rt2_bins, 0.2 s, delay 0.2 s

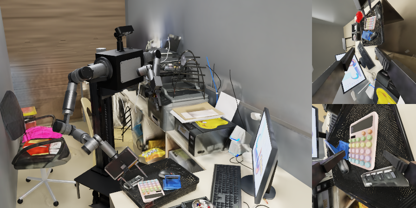R 513 -489 80, 61 28 -74, -47 -63 -62, 84. L 392 -122 354, 59 -55 -59, -52 29 -80, 44. Camera 1286 -1482 964, -52 78 -34, 83 56 0

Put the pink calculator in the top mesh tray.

0 118 123 156 128 128 128 21 128 128 128 128 128 128 132
